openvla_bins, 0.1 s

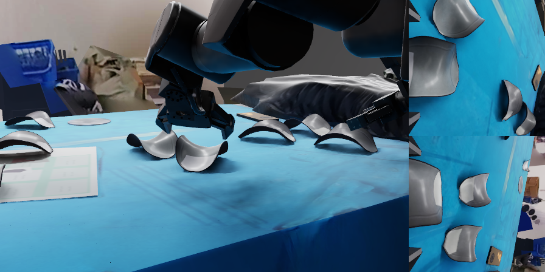R 357 -33 1103, -68 35 65, 60 -25 76, 106. L -12 -4 915, 12 48 87, 98 10 -19, 106. Camera 245, 0 -98 -19

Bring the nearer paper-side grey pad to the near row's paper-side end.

131 122 129 128 128 128 255 128 128 128 128 128 128 255
